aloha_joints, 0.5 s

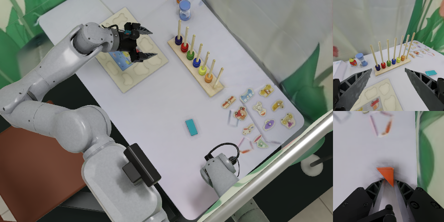R joints -19 -50 -26 -111 137 2 -61, 309 -100 25, 17 0 -99, 0 -100 0, 19. L joints 139 -42 -133 -112 -40 26 -37, 360 392 214, 76 -33 -57, -40 -92 -1, 78. Camera 15 -169 1780, 15 21 -97, 81 -59 0
[2.425, -0.741, -2.324, -1.961, -0.701, 0.462, -0.645, 1.00, -0.333, -0.868, -0.449, -1.935, 2.393, 0.043, -1.060, 0.24]

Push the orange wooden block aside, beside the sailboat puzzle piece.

[2.425, -0.741, -2.324, -1.961, -0.701, 0.462, -0.645, 1.00, -0.322, -0.931, -0.382, -1.733, 2.483, 0.122, -1.030, 0.23]
